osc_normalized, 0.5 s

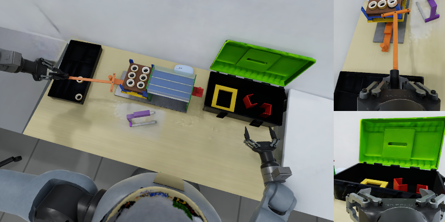R 419 -331 117, 93 27 -26, 28 -96 0, 103. L 403 556 193, 31 -38 -87, -95 -15 -27, 21. Camera 124 8 948, 30 8 -95, 25 -97 0

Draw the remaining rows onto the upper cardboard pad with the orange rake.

[0.000, 0.000, 0.000, 0.000, 0.000, 0.000, -1.00, -0.210, -0.052, -0.269, -0.061, -0.026, -0.014, 1.00]
